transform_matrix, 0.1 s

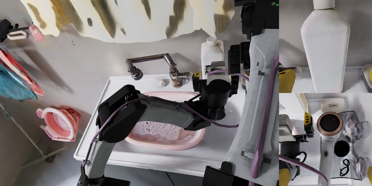R 277 -277 322, 51 -2 -86, 0 -100 2, 94. L 419 -161 155, 100 3 -9, 3 -100 -3, 94. Camera -122 -194 715, 58 39 -71, 24 -92 -31
right matrix: 0.862 -0.004 0.507 0.277 0.007 -1.000 -0.019 -0.277 0.507 0.020 -0.862 0.322; gripper: 0.094
left matrix: 0.092 0.030 0.995 0.419 -0.029 -0.999 0.033 -0.161 0.995 -0.032 -0.091 0.155; gripper: 0.094

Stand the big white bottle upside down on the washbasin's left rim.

left matrix: 0.090 0.051 0.995 0.423 -0.022 -0.998 0.053 -0.160 0.996 -0.026 -0.089 0.152
